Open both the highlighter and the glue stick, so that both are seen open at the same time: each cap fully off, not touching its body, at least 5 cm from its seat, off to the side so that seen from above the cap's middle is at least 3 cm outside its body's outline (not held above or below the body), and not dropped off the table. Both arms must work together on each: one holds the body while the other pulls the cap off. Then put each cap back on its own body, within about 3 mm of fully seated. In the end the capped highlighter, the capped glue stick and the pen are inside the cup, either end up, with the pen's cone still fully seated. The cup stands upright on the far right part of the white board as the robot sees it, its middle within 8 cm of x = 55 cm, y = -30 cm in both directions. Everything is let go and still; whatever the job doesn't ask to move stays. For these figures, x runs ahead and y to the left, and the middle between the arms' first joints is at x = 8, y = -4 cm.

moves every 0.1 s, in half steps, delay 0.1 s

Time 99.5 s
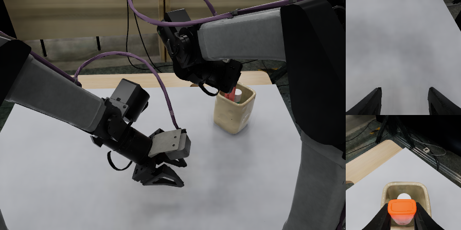C545 R538607385560555558573493432022 L510636334576564487485498401045

R491538516506500504490
R493534512506500504490
R496536508
R496534506
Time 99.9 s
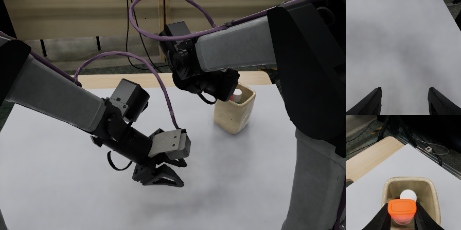C545 R538611386559554559573495432022 L510636334576564487485498401045

R496530508
R496530506
R496530506
R498530504
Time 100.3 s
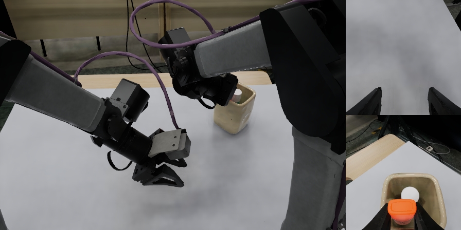C545 R538614386559554560573495432022 L510636334576564487485498401045

R498524504
R498518504
R498514504
R498514502
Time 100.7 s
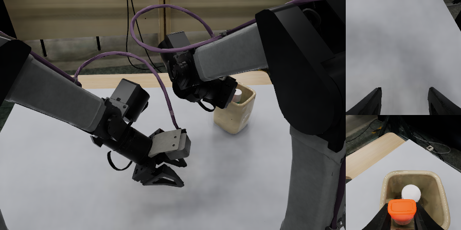C545 R537616386559554560573496432022 L510636334576564487485498401045

R498514500
R500508500
hold
hold
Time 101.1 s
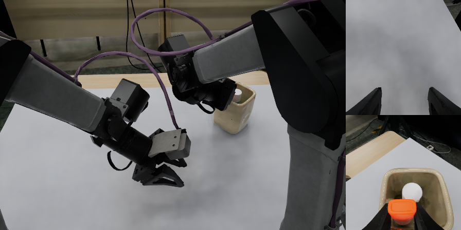C545 R537617386559554560573496432022 L510636334576564487485498401045

hold
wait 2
R500500500498500500515
R500502500498500500515
R500500500500500500513
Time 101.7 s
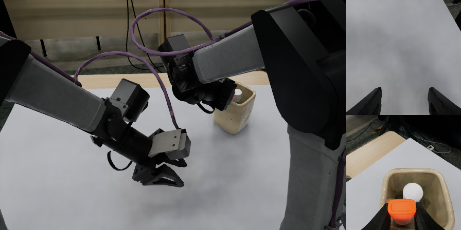C545 R537617386559554560573496432035 L510636334576564487485498401045

hold
hold
hold
R494478494
